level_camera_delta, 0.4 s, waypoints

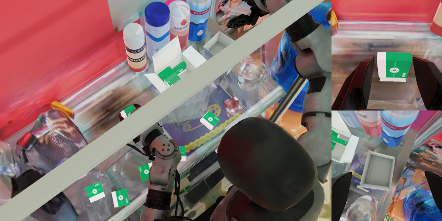R 176 765 587, -46 85 27, 49 -1 87, 82. L -95 924 387, -59 30 75, 79 1 61, 44. Camera 959, 0 92 39, 100 0 0

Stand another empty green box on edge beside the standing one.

R500500500 L516492473490508502499
